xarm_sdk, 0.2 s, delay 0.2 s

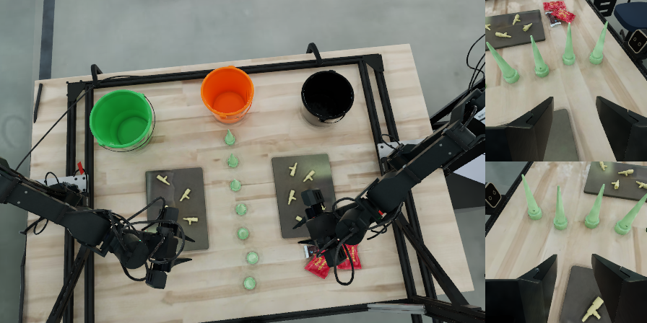R -159 -146 114, -15 74 -65, 98 21 1, 32. L -165 138 117, -19 -77 -61, -97 25 -1, 40. Camera -194 -6 1035, 25 -2 -97, -11 -99 -1
right.set_servo_cartesian([-158.8, -145.8, 113.8, 179.1, -49.2, 102.7])
right.set_gripper_position(344)
left.set_servo_cartesian([-165.2, 138.0, 117.3, -179.3, -52.1, -104.9])
left.set_gripper_position(426)

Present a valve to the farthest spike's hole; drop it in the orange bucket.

right.set_servo_cartesian([-148.2, -164.6, 103.3, 180.8, -46.0, 95.3])
right.set_gripper_position(316)
left.set_servo_cartesian([-181.3, 121.4, 106.0, -179.0, -55.8, -104.4])
left.set_gripper_position(421)
